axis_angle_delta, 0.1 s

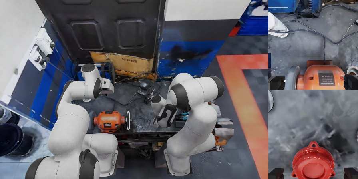R 243 -180 30, -16 -26 -95, 84 -54 1, 78. L 322 267 319, -1 2 -100, 0 -100 -2, 78. Camera -143 24 1181, 50 1 -87, -1 -100 -2

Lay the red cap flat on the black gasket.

right position: 0.1 0.2 -1.5; rotation: -0.03 0.99 -0.15 0.9
